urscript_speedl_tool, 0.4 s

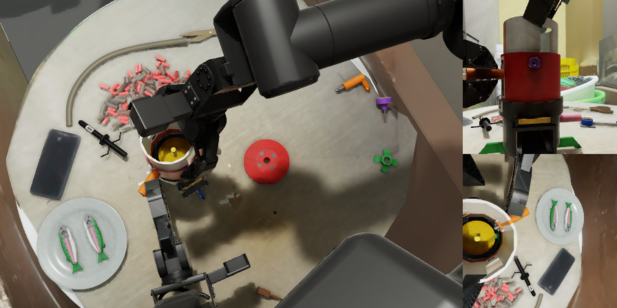R -112 817 193, -44 86 -24, -46 1 89, 108. L -139 865 130, -29 2 96, -1 100 -2, 16. Camera 1005, 0 98 22, 100 0 0

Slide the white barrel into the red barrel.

speedl(in_tool([0.037, 0.000, -0.063, 0.00, 0.00, 0.00]), a=5) # right
rq_move(3) # right
speedl(in_tool([0.001, 0.000, -0.001, 0.00, 0.00, 0.00]), a=5) # left
rq_move(255) # left
